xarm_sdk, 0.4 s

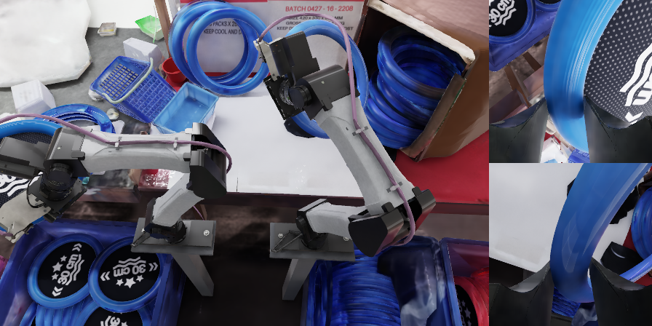R 230 -112 299, 72 11 -68, 41 -87 29, 35. L 12 419 211, -4 57 -82, 43 75 50, 35. Camera -308 -41 867, 54 5 -84, 5 -100 -3
right.set_servo_cartesian([230.3, -112.1, 298.5, 156.7, -41.9, 41.2])
right.set_gripper_position(345)
left.set_servo_cartesian([12.4, 418.9, 210.8, 148.8, -15.9, 159.9])
left.set_gripper_position(346)

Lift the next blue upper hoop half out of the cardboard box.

right.set_servo_cartesian([232.5, -87.6, 318.8, 170.3, -50.1, 30.8])
right.set_gripper_position(0)
left.set_servo_cartesian([-22.2, 428.5, 147.8, 153.6, -12.9, 169.4])
left.set_gripper_position(0)
